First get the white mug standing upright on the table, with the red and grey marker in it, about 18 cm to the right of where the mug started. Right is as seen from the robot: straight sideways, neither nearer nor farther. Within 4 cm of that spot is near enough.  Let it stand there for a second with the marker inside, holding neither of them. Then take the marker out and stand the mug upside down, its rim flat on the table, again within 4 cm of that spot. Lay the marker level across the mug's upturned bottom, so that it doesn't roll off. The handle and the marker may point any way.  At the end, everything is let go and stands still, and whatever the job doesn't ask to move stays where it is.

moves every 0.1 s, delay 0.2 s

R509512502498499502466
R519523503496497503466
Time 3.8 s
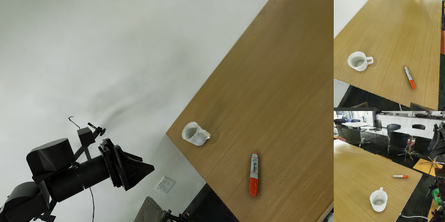C527 R422560311552564556576496435074

R524534504493496505481
R525544504490494507500
R524545505490493507500
R524541505492493506500
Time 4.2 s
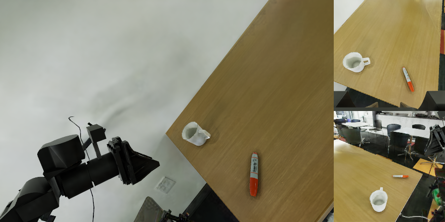C527 R429566312550568554576496436041

R525539506492493506500
R526538506493492506500
R526537506493493505500
R526539505492493506500
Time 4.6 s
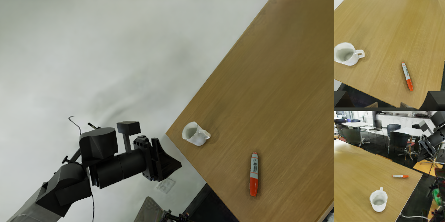C527 R437578314542575551580496440040

R526540505492493506500
R526540504493493506500
R525542503492493506500
R525542503492493506500
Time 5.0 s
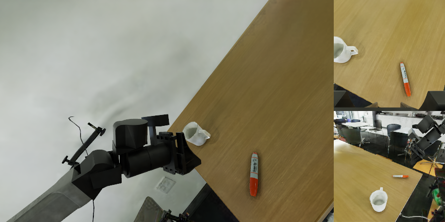C527 R446589316536580548583496445040

R524541503492493506500
R523543501492494507500
R523543501492494507500
R522542500492494507500
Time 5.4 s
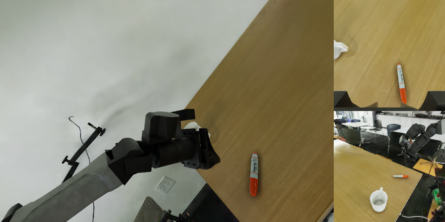C527 R454599318529585544586496450040

R514533499494495506500
R512530498495496505500
R510527498495496505500
R511527499495497505500
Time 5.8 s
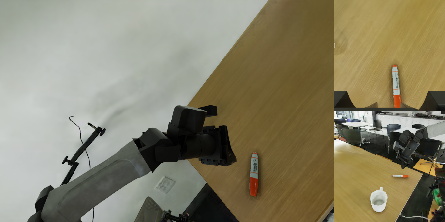C527 R461608319524589540589497454040

R507529497495497505500
R505527496496498505500
R504525495496498505500
R504523495496499505500
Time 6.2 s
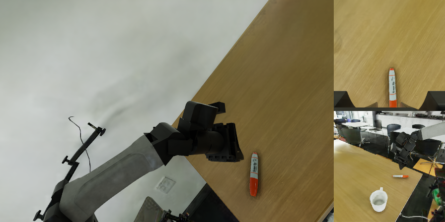C527 R464611320521590538590497456040

R504523496497499504500
R503523496496499504500
R502523495496499505500
R500522494497499505500
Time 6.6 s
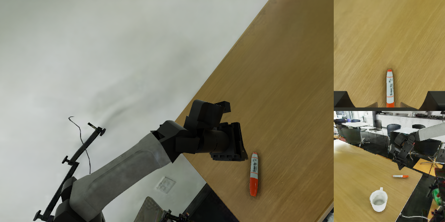C527 R467613320521590537590497457040

R498520494497499504500
R497518494497499504500
R497518494497500504500
R497518494497500504500
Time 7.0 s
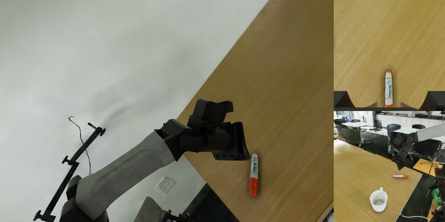C527 R467614320520591537591497458040

R497518494497500504500
R497516495498500504500
R498510496
R499503498
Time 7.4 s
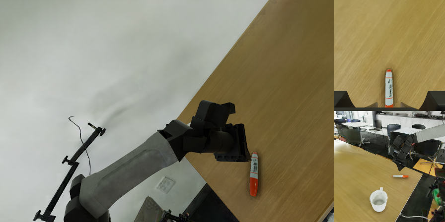C527 R467618319517592535591499458040

hold
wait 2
R503512507
R506524512
R507531516
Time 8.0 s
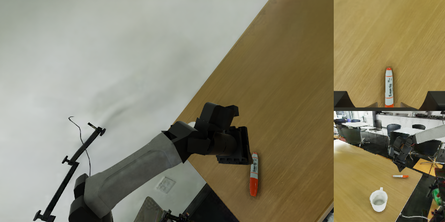C527 R467619319516592535591500458040

R504527513
R503519513
R505512516
R506509517501500497500
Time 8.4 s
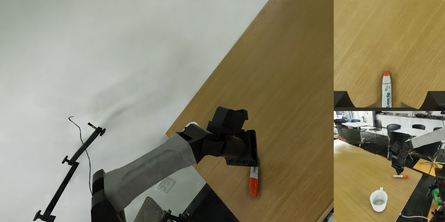C527 R469629320514593534591501458040

R502509515
R500510513
R500510512
R501509512
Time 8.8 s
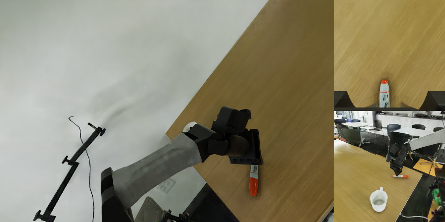C527 R470632323515593535591501459040

R501508511
R501508511
R501506510
R500503509
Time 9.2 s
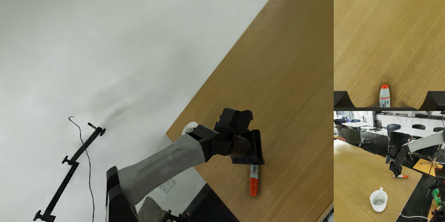C527 R471635324515593535591501459040

R500501509
R500500509
R500500509
R499501508
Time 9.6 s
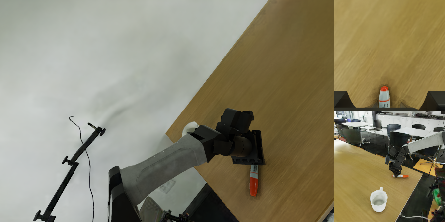C527 R471636324515593535591501459040

R499501506
R500501503
hold
R502500499
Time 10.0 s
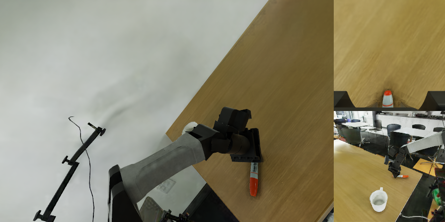C527 R470636326516592535591500459040

hold
hold
hold
R500500499501500500460
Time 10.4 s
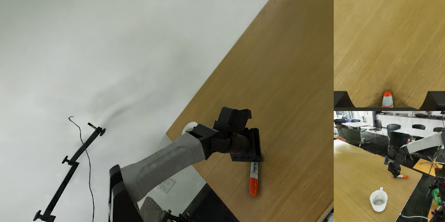C527 R470636326516592535591500458040

R500500499500499500460
R499500499500500501475
R499501498500500501486
R499501498500500501486
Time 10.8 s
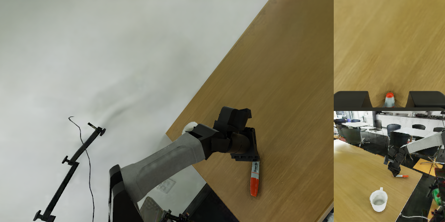C527 R471636327517592535591499458014

R499500498500500501486
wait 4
R496478504503500498490
R494456509507501496490
R489438517511502494490
R488421529517503490490
R492431529515502490490
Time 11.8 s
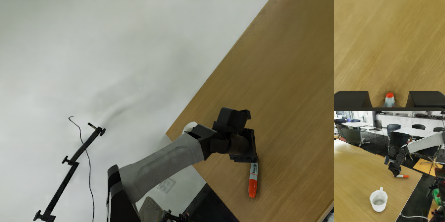C527 R469633326516592535590500457014

R484435533516502491490
R477443535517503491490
R471444537518504492490
R468437540519504491490
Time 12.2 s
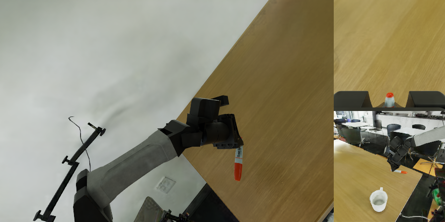C527 R468615336529582550589496454014

R470431541520505490490
R471430538520506489490
R471436539520507490490
R469444539519508491490
